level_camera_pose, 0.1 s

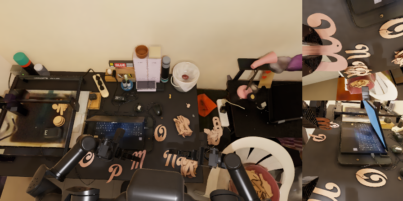R 123 1156 212, -75 62 22, 63 78 -2, 91. L -89 1171 176, 68 72 -13, 66 -69 -30, 19. Camera 1344, -1 90 43, 100 1 0
R531789303425562522563578498091 L478793294568572487566431470019

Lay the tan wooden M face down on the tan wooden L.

R528788297419553523554584495097 L484791295577563487559423475006
